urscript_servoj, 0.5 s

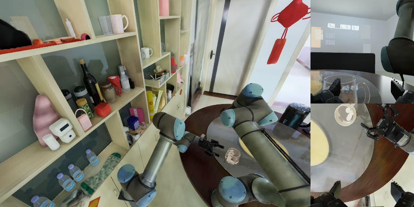R joints -71 -54 -113 -78 82 18, 374 -359 411, 45 1 -89, 0 100 1, 88. L joints -121 -139 -107 -18 -5 263, 284 -339 137, -54 -84 10, -84 54 1, 87. Camera -357 -14 996, 81 19 -55, 17 -98 -9
servoj([-1.2371, -0.9464, -1.9676, -1.3592, 1.4252, 0.3110]) # right
rq_move(0) # right
servoj([-2.1196, -2.4180, -1.8666, -0.3073, -0.0949, 4.5935]) # left
rq_move(0) # left

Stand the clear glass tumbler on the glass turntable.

servoj([-2.0608, -2.2823, -1.7992, -0.2822, 0.0516, 4.4380]) # left
